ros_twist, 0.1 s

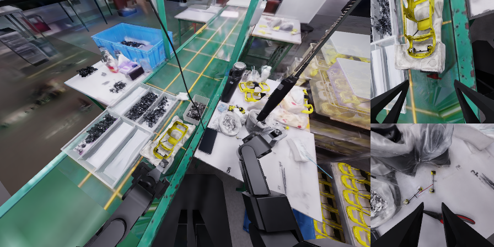R 396 -325 73, 26 -47 -84, -88 -47 -1, 36. L 263 164 98, 48 2 -88, -53 -79 -31, 93. Base. Camera 220 25 599, 51 1 -86, 1 -100 -1

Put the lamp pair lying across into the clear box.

right_twist: {linear: {x: 0.014, y: -0.040, z: -0.012}, angular: {x: -0.04, y: 0.01, z: -0.12}}
right_gripper: {position: 0.038}
left_twist: {linear: {x: 0.000, y: 0.000, z: 0.000}, angular: {x: 0.00, y: 0.00, z: 0.00}}
left_gripper: {position: 0.094}
cmd_vel: {linear: {x: 0.000, y: 0.000}, angular: {z: 0.00}}
